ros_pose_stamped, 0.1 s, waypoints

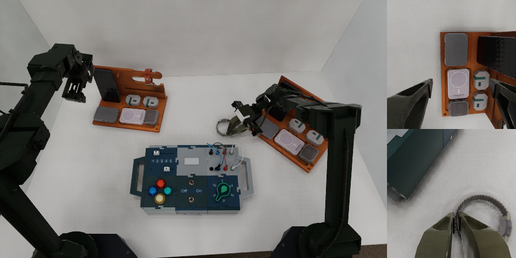R 412 -138 23, -26 63 -74, 89 45 7, 3. L 485 339 220, 18 14 -97, 97 -17 16, 67. Camera -3 -1 871, 46 0 -89, -3 -100 -2
right_pose: {position: {x: 0.4117, y: -0.1379, z: 0.0230}, orientation: {x: -0.479, y: -0.799, z: -0.218, w: 0.292}}
right_gripper: {position: 0.0032}
left_pose: {position: {x: 0.4849, y: 0.3390, z: 0.2201}, orientation: {x: 0.756, y: 0.645, z: 0.115, w: 0.005}}
left_gripper: {position: 0.0674}

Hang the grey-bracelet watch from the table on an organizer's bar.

right_pose: {position: {x: 0.3837, y: -0.1645, z: 0.0571}, orientation: {x: -0.534, y: -0.790, z: -0.147, w: 0.263}}
right_gripper: {position: 0.0000}
left_pose: {position: {x: 0.4850, y: 0.3390, z: 0.2193}, orientation: {x: 0.754, y: 0.647, z: 0.117, w: 0.009}}
left_gripper: {position: 0.0682}
